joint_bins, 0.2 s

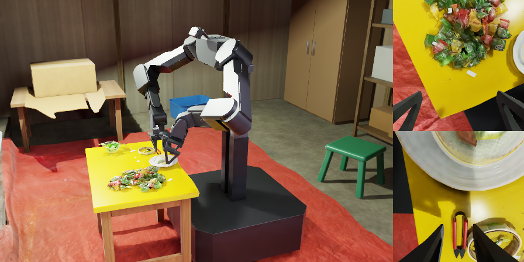R joints -54 34 112 -103 -43 4 61, 366 -124 27, 1 0 -100, 100 4 1, 37. L joints 41 -57 -88 126 61 47 -49, 408 214 131, 30 -14 -94, -43 -90 0, 99. Torso joints 164. Base. Camera 836 1691 807, -33 -88 -34, -94 35 0

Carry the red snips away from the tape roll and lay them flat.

129 128 128 131 129 128 127 98 128 128 128 128 128 128 128 255 128 128 128 128
